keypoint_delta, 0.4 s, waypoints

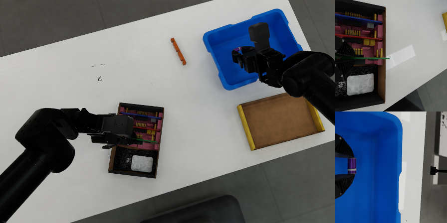R 252 958 448, -24 78 58, 92 1 38, 27. L -114 917 138, 50 86 -7, -13 -1 -99, 3. Camera 1024, 0 97 24, 100 0 0

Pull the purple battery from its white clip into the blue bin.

R501541500487499494515500505 L499498502499501508498500499
